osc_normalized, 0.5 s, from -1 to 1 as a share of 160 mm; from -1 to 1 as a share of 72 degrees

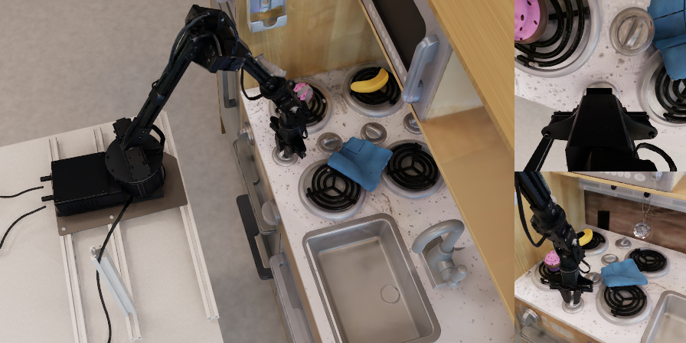R 288 51 24, 1 1 -100, 45 -89 0, 11. Camera 81 -606 1148, 11 48 -87, 98 -22 0

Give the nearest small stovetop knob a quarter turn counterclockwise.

[-0.007, 0.005, 0.000, 0.000, 0.000, 0.783, 1.00]
